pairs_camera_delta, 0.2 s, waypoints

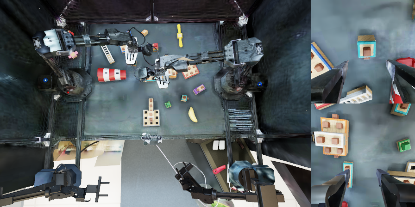R 32 -129 950, -1 18 98, 10 98 -18, 47. L -137 -263 1026, -2 18 98, -6 98 -19, 53. Camera 1035, 1 -19 -98

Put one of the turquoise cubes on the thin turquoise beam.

R: position x=+0 y=+1 z=-2 rotation rx=+0.0 ry=-0.3 rz=-0.1 grip=+1 | L: position x=+0 y=+3 z=+5 rotation rx=-0.4 ry=-0.3 rz=+0.3 grip=+1
